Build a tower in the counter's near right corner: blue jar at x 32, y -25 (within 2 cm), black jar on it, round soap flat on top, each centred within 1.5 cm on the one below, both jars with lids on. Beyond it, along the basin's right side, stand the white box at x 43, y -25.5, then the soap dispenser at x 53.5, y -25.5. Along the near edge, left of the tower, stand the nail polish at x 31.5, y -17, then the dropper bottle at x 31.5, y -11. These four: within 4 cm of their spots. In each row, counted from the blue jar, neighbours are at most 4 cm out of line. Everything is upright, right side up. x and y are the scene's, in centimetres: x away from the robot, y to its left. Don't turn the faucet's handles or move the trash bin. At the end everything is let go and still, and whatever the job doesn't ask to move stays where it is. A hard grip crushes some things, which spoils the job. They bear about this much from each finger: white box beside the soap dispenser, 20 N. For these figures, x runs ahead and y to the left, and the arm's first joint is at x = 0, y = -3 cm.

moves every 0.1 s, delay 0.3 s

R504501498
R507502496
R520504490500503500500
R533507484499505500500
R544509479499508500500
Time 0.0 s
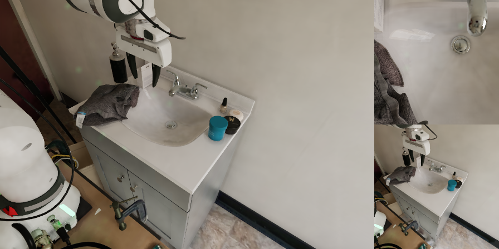C543 R469596403499600505584504446080e413481308

R550512477499509499500
R552513478498510499500
R551513479498510499500
R551513480498510499500
R552512481498510499500
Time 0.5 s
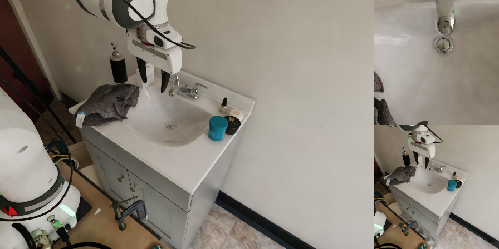C543 R479598397498600505579505439080e415480309

R553512481497511500500
R554512481497511500500
R555512482497512499500
R555512482497512499500
R554512481497512499500
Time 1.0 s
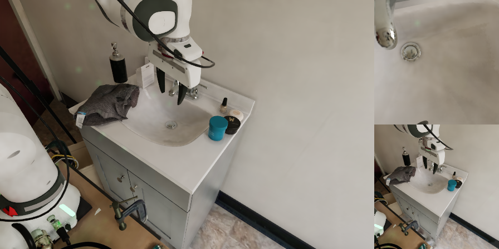C543 R496602388498600504568504427080e421481313

R553512481497512499500
R541510487497509499500
R538509489497508499500
R534508491497507499500
R534507490497507499500
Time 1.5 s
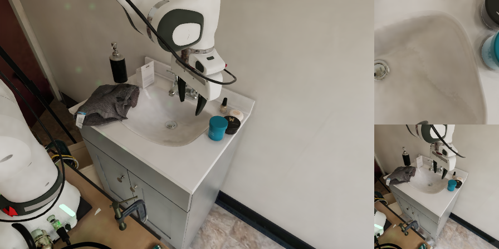C543 R512606380499600503557503418080e428482318

R531506490498506499500
R528505491498504499500
R524505493498503499500
R522504494
R520504495
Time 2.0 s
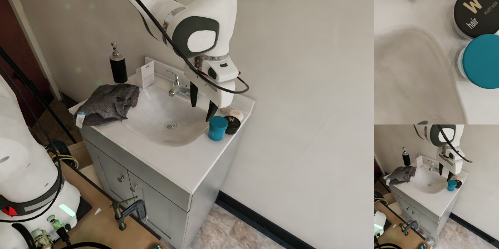C543 R519608377499600502552502414080e433483320

R520504494
R520503494
R519503494498501499500
R517503495
R514502496
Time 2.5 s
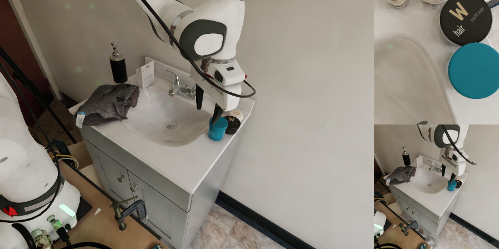C543 R524609375499600501549502413080e436484322

R512502497
R511501497
R510501497
R510501497
R509501497
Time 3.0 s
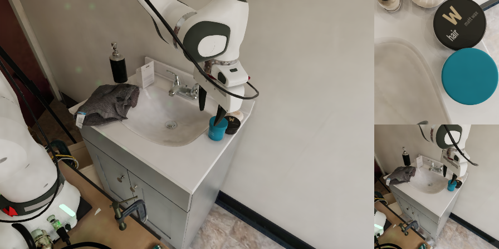C543 R525609375499600501548502412080e437484323

R506501498
R503501499
hold
hold
R498499500
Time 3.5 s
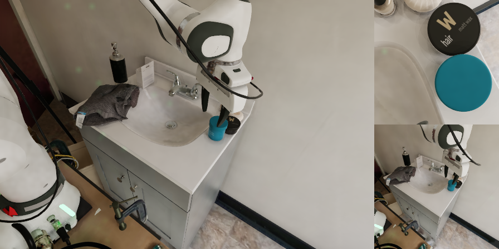C543 R528609374500600500549500413080e438484323

R498499500
R498499500
R498499500
R498499500
R498499500
R498499500
R498499500
R498499500
R498499500
R498499500
R498499500
R498499500
hold
R501508503
R504517506
R507532508
R511545509
R517545512
R522539515
R526527517
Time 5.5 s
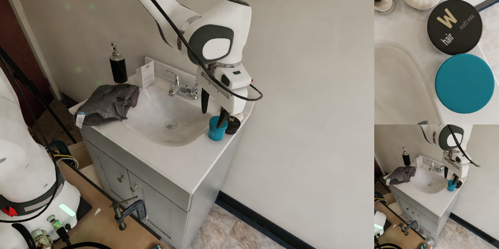C543 R528614374499600499549499413080e441486325

R528517519
R523510516503500499500
R516508513503500500500
R510507510503501500500
R507507508503501501500
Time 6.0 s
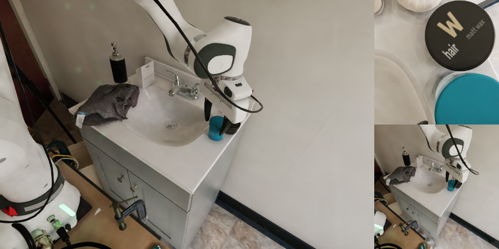C543 R534622377500600497550498413080e448490331

R506507507503501501500
R505507507503501501500
R505506505502500500460
R505505503502500500460
R504503502501500499460
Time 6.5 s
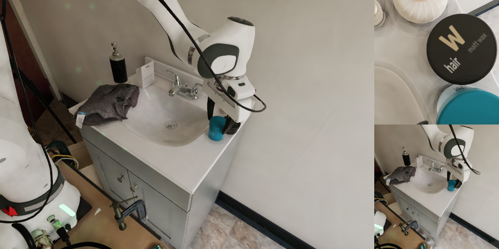C543 R535623379499600499549499413080e450491332

R502503500501500499460
R501503499500500499460
R500503499500500500460
R496496497
R492490495
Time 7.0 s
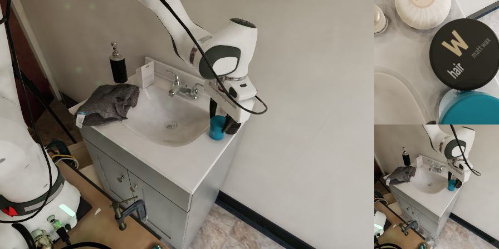C543 R536623380499600500549501413065e451491332

R490478494
R488467493
R488466493
R487467493
R487473493
R487480492
R487484492
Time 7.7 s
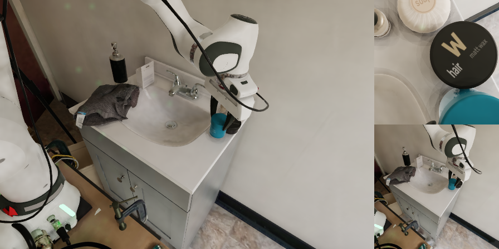C543 R537619380500600501549501413065e449490331

R487486492
R488486492
R490486493
R493489495
R496493496
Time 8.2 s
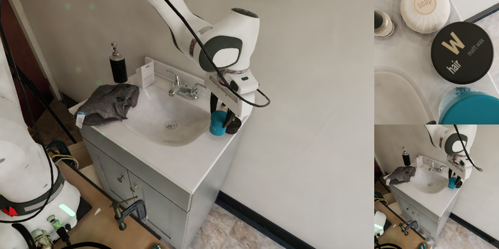C543 R535617379499600501549501413065e447489330

R499498498
R501502499
R502503500
R503503501
R503503502
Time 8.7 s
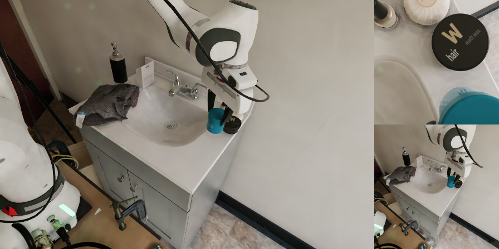C543 R533613378499600501550501413065e444487328

R503503502
R503503502
R503503501
R504502501
R504502501
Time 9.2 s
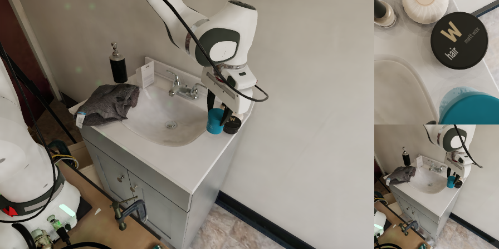C543 R532613378499600500549501413065e444487328

R504501502
R504500502
R503500502
R502500502
hold
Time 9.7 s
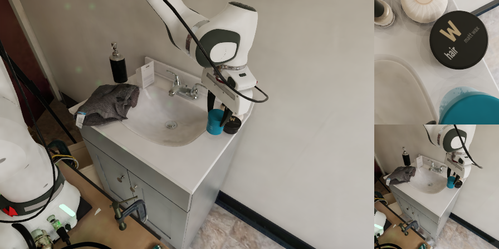C543 R533614378499600500549500413065e445487328

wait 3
R495499494
R489499488500501499490
R480499476500503500490
R470497467500504500490
R462494460501505500490
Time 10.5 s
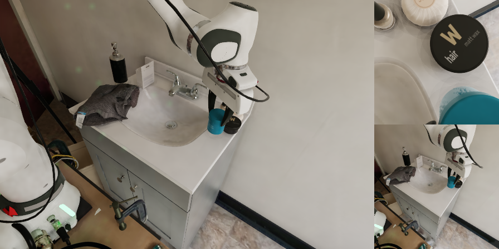C543 R533614378499600500549500413065e444487328

R457492457501506499490
R455491456502506499490
R454492455502506499490
R454494455502506499490
R454496456501506498490
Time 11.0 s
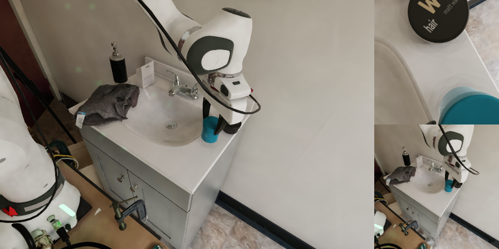C543 R525615367498600499544500410065e439485322

R464496467501504498490
R467499471502503498490
R470501474502503499490
R472504474
R478503479
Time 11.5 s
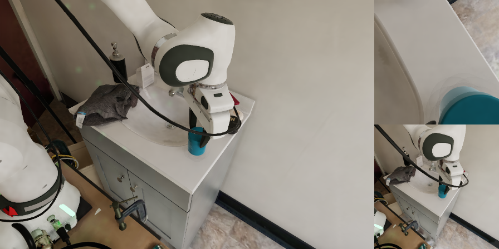C543 R514615354499600499539500408065e429481314

R483506485
R487508490
R489510492
R491511492
R492510493
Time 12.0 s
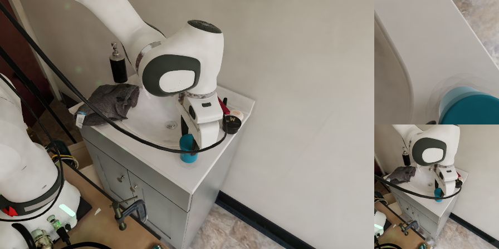C543 R509618348499600500536501407065e424481310

R494510493
R495511494
R496510494
R496510494
R496509494
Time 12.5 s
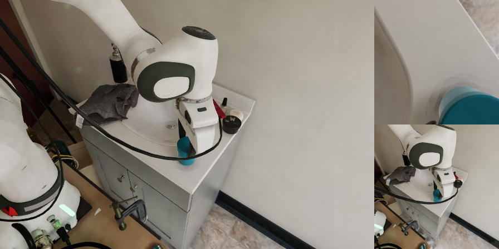C543 R507620348499600501536501407065e425481310

R496508494
R496507494
R496506495
R496505495
R495504495
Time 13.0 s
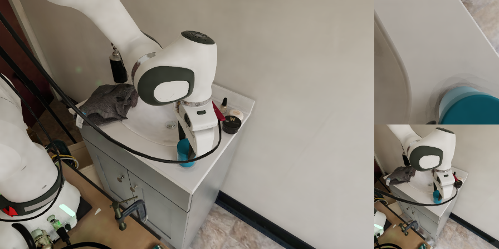C543 R508622348499600500536500407065e426481311

R495504495
R495503495
R496503495
R497502496
R497501497
R497501498
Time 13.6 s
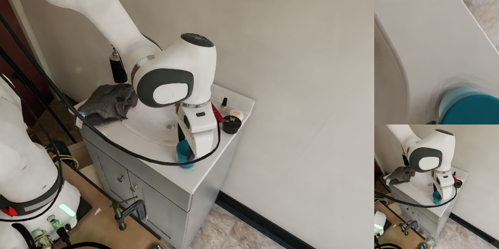C543 R507623347499600500536500407065e427481312

R496501498
R496501498
R496501499
R496501499
R496501499
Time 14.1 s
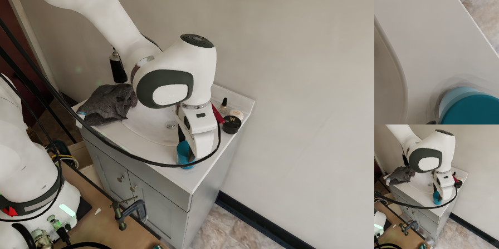C543 R507623347500600500536501407065e427481311

R496501499
R497501500
R497501500
R497501500
R497501500
R497501500500500500516
R497501500500500500516
R498501501500500500513
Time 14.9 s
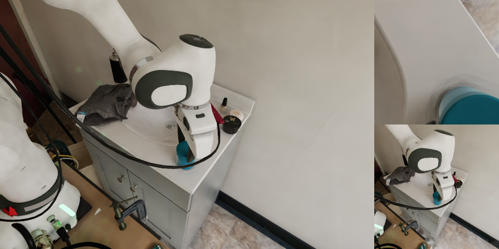C543 R507623346500600501537501407065e426481311

R502498502
R506496504
R506496503
R505486502
R504476502
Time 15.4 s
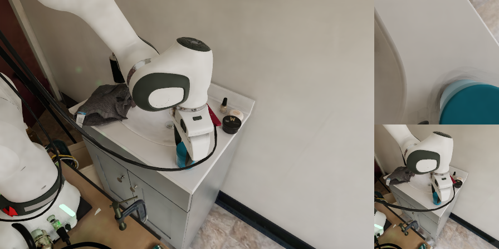C543 R505624346499600500537501407079e426481311

R504466504
R503459505
R508463516499499501500
R513471526499497501500
R518482536499494501500
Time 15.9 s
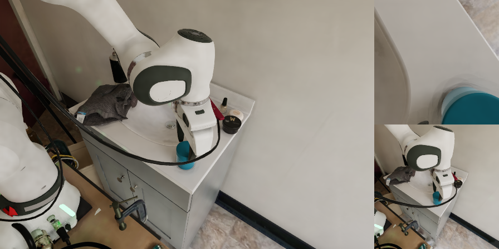C543 R507618348501600502537501407079e423481310

R520491543500492501500
R522499547500491501469
R524505548500490502469
R526508548500489502482
R528510549501489502500
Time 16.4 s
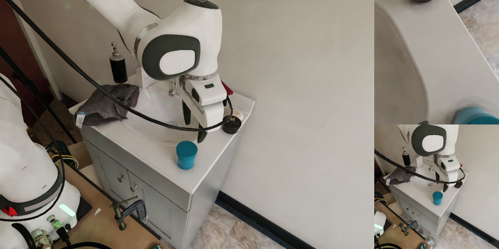C543 R514608359505600503545500411067e422481310

R529511550501489501500
R530511551501489500500
R530511551501489500500
R530512552502489500500
R530512552502488500500
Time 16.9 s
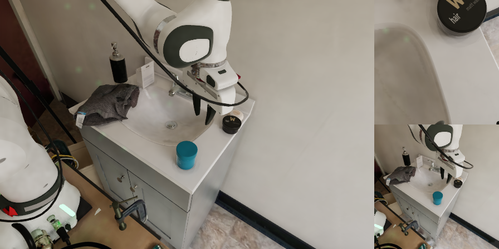C543 R522608374506600504557500418049e431482318

R530512552502488499500
R530512552502488499500
R529511552502489499500
R523510540502492500500
R521510537501493500500
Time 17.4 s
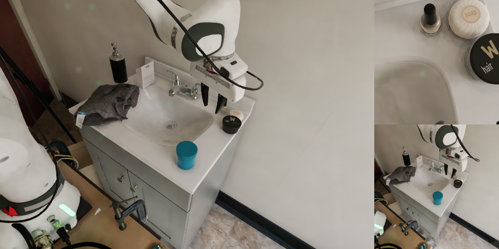C543 R531610390508599507568500427049e441486327

R519509533501494500500
R517508532501494500500
R514508529501495501500
R512508526501496501500
R510507523
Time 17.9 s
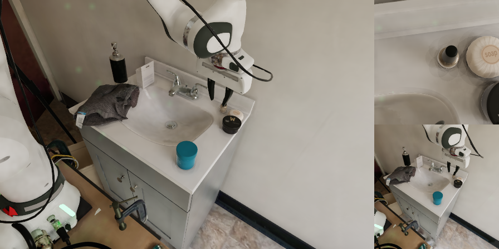C543 R537611400509599509574499433049e447490333

R508506520
R507506519
R505506518
R505506518
R504506517
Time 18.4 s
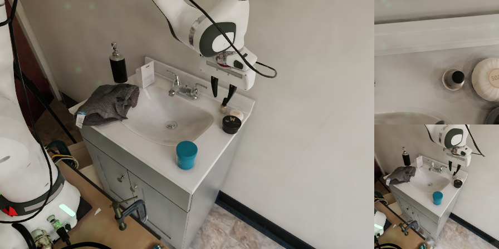C543 R541612406510599511577499436049e451493337

R502505514
R500505511500499503500
R499505509500499503500
R498504508499499503500
R498504508499500503500
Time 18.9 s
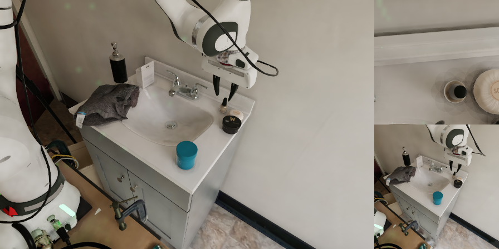C543 R543612409511599511577499437049e452494339

R499504507
R500503505
R501502502
R501501499
R501499498
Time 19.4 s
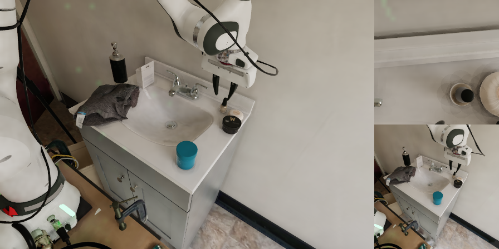C543 R542613412508599511578501437049e453495340

R500499498
R499499498
R499499499
R499499499
R499499499
